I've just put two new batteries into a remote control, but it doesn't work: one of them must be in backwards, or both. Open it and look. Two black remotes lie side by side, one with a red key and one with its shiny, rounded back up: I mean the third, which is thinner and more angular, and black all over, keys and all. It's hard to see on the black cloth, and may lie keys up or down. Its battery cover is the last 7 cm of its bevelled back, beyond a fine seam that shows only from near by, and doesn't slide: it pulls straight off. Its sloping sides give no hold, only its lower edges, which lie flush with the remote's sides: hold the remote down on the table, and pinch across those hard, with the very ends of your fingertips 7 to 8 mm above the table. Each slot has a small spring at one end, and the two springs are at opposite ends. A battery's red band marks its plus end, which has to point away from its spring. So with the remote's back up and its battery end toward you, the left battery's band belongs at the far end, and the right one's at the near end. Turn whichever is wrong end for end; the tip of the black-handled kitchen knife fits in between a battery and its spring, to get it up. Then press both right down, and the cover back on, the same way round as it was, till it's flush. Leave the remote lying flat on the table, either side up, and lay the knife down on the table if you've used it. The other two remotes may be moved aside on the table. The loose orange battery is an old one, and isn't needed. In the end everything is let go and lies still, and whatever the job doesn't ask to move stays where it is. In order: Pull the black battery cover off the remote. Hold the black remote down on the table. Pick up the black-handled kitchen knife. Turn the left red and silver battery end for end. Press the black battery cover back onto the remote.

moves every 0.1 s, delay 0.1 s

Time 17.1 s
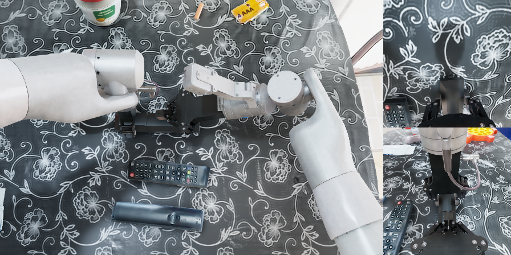C573 R488709319410544501501501600000e574667243 L473719318501600500501500600041e423606281

R490510499 L497504501
R494505500e502497504 L499503501
R497502499e505496503 L499501502
R502501499 L499501502
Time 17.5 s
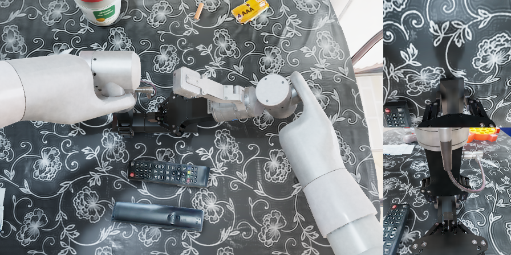C573 R484712319410543500501501600000e572667245 L473719318501600500501500600041e422606280

R503501500 L499501502
L499501501
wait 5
R497507499
R495513498501501499500
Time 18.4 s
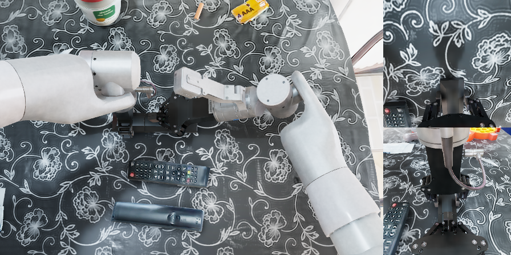C573 R485713319410544500501501600000e573666245 L473719318501600500500500600041e422606280

R499516496
R504517493
R507519492
R509522491e507498499
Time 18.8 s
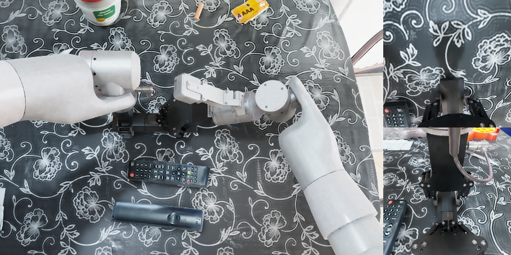C573 R485715319409541502501497600000e572667244 L473719318501600500500500600041e422606280

R510524490497501498500e508497499
R512527489497500496500
R511526489496500495500 L499500501
R511526489495500494500 L499499501
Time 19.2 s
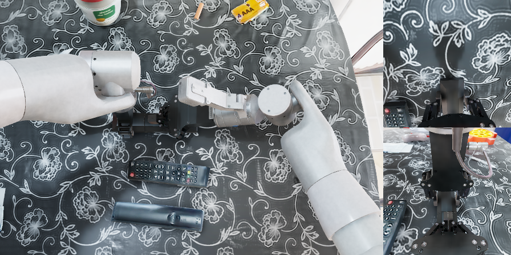C573 R485715319408538503502496600000e574666245 L473719318501600500500500600041e422606280

R511526489495500494500 L499498501
R511526489495500494500 L499498501
R511526489496500495500 L499498501
R511526489496500495500e507497500 L499497501
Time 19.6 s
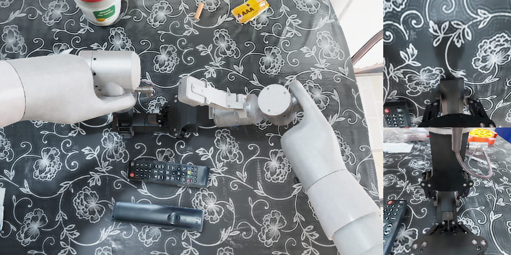C573 R485715319408538503502496600000e574666245 L473719318501600500500500600041e422606280

R511526489495500494500e508496501 L499497501
R511526489496499493500 L500497501
R511526489496500494500 L500496501
R511526489496500494500 L499496501
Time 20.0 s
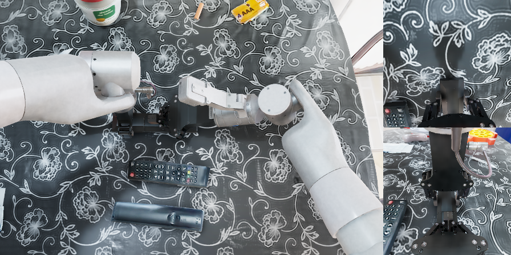C573 R485715319408538503501496600000e575665246 L472719318501600500501500600041e422606280

R511526489496500494500 L499494501
R511526489496500494500 L500493501
R511526490495500494500 L500492501
R511526490495500494500 L500492501
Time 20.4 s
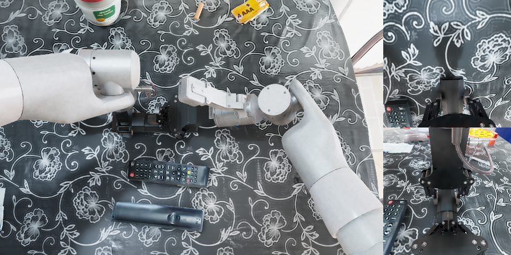C573 R485715318408538503501496600000e575665246 L472717318501600500501500600040e422605280

R511526490496501494500 L500492501
R511526490496501495500e507498499 L500493501
R511526489496501495500e506498499 L501496501
R511526489496500494500
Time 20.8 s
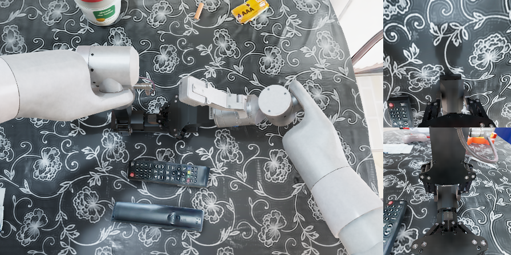C573 R485715319407538503502496600000e576664246 L472716318501600501501499600040e421604280

R511526489496500494500
R511526489496500494500
R511526489496500494500
R511526489496500494500
R511526489496500494500
R511526489496500494500
R511526489496500494500
R506512493496500494500
R502498496496500494500
R501496496497499495500
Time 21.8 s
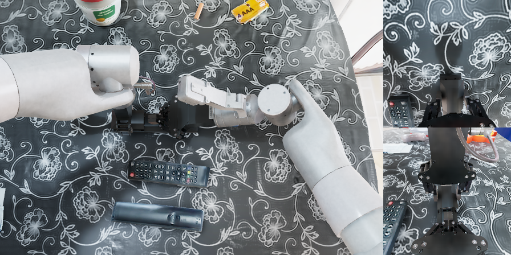C573 R485715318409540503502498600000e577664246 L472715318501600500501500600040e421604280

R509494498
R516491501
R527493503 L505500499
R533496501 L511500499
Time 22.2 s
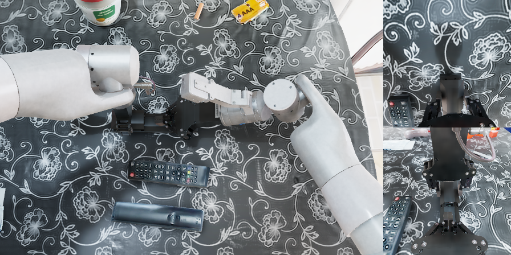C573 R491713317410544501501500600000e581662246 L473715318501600500500500600040e422604280

R531501500 L519500498
R526504499 L523501498
R516507499 L525501497
R508509500e505495503 L523501497
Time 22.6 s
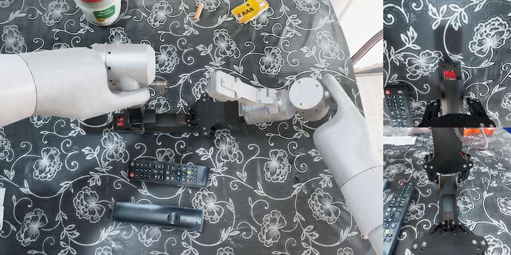C573 R500713318410544501501500600000e585660245 L480714318501600500500500600040e426605281

R502507500e504495504 L516501498
R504506500 L512501499
R504506500 L511502499
R504507498 L512502498
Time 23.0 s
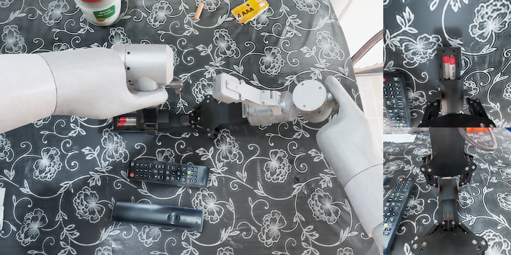C573 R502715318410543501501500600000e586659246 L486714318501600501500499600040e431606282

R503507498 L507502498
R504509497 L504502498
R505511496e504497501 L504503498
R505512495e504496501 L505503498
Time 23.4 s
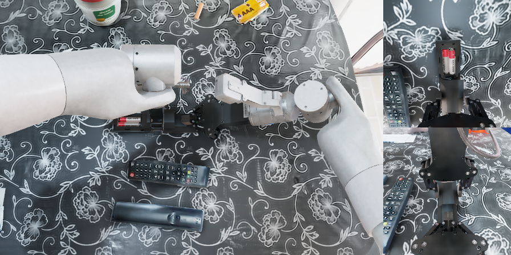C573 R502715318409542502501499600000e586659246 L488715318501600501500499600040e433607282

R505512495499500497500 L503504498
R505512495498500497500 L501505498
R505512495498500497500 L501505498
R505512495498500498500 L501505499
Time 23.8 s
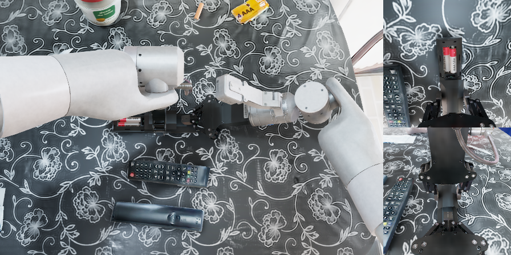C573 R502715318409541502501498600000e587658246 L489716318501600500500500600040e434607283

R505512495498500498500 L500504499500500501514
R505512495498500497500 L500503499500500501514
R505512495498500497500 L500502499500501500510
R504512495498500497500 L500502499
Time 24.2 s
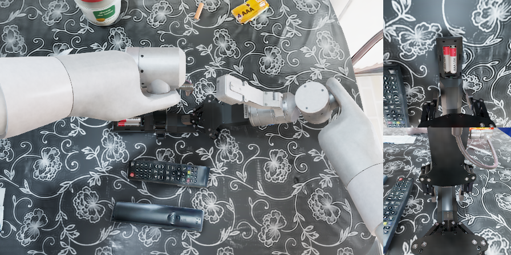C573 R502715318409541502501498600000e587658246 L490716318501600501500499600053e434608283

R504512495498500497500 L500502499
R505512495498500497500 L499502499
R505512495498500497500
R504512495498500497500
R504512495498500497500
R505512495498500497500
R505512495498500497500
R504512495498500497500
R504512495498500497500
R505512495498500497500
R505512495498500497500
R504512495498500497500 L497492500
R504512495498500497500 L494485500
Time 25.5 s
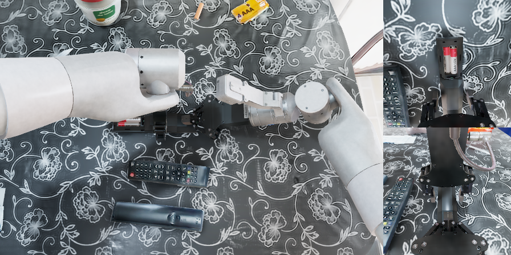C573 R502715318409541502501498600000e587658246 L489717317501600500501500600053e433608282

R505512495498500497500 L483477506500488500500
R505512495498500497500 L475474509500476500500
R505512495498500497500 L466478515500463500500
R504512495498500497500 L464483515500454500500e466508493
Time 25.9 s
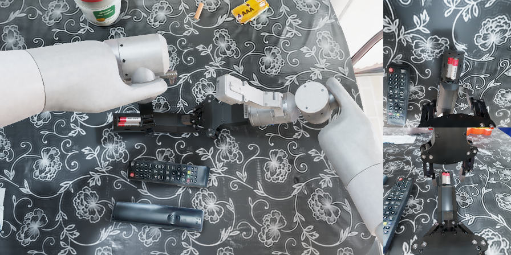C573 R502715318409541502501498600000e587658246 L481708319500600500477500597053e426606281

R504512495498500497500 L461490513499451499463e473499493
R505512495498500497500 L457489517500447501463
R505512495498500497500 L448488522499439503475e482477494
R504512495498500497500 L442489521497432503493e486471494
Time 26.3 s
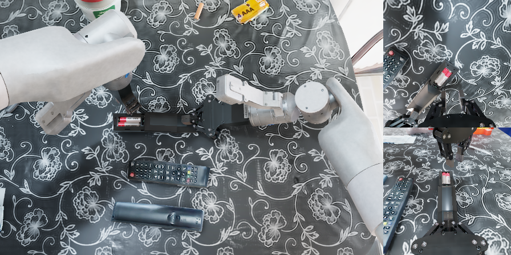C573 R502715318409541502501498600000e587658246 L471706323502600500431501573020e417607279

R504512495498500497500 L434489523495426505500e487473494
R505512495498500497500 L427489524494421505500e485481493
R505512495498500497500 L426490523491420505500e483491493
R505512495498500497500 L427492521489421503500e482500493
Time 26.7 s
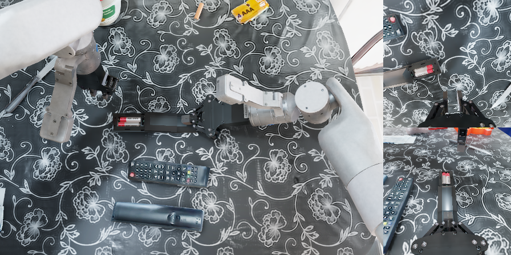C573 R502715318409541502501498600000e587658246 L457704329503600498401503514017e413602277

R504512495498500497500 L434495519489427500500e482508493
R504512495498500497500 L443499517490435497500
R505512495498500497500 L456504514492447495500
R505512495498500497500 L467504513494452493500
